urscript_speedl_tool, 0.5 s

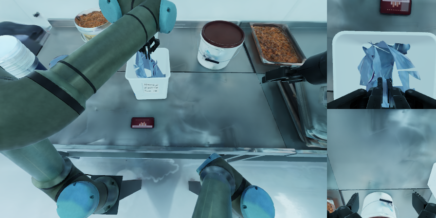R 377 345 289, 0 89 46, -100 0 0, 87. L -85 468 557, 0 100 0, -100 0 -3, 9. Camera 766, -1 89 46, 100 1 0

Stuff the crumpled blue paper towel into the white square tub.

speedl(in_tool([0.000, 0.000, 0.000, 0.00, 0.00, 0.00]), a=5) # right
rq_move(0) # right
speedl(in_tool([0.000, -0.003, 0.012, 0.00, 0.00, 0.00]), a=5) # left
rq_move(254) # left
